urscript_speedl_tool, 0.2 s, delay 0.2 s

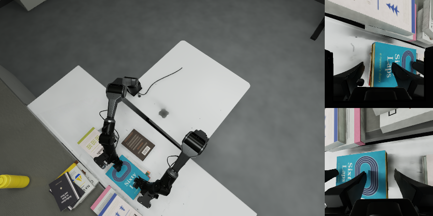R -277 1079 95, 2 85 -52, -73 37 57, 73. L -121 1075 -29, -55 83 -4, -71 -44 55, 71. Camera 1181, 0 92 39, 100 0 0

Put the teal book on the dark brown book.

speedl(in_tool([0.000, 0.000, 0.000, 0.00, 0.00, 0.00]), a=5) # right
rq_move(68) # right
speedl(in_tool([0.001, 0.003, -0.005, 0.00, 0.00, 0.00]), a=5) # left
rq_move(75) # left
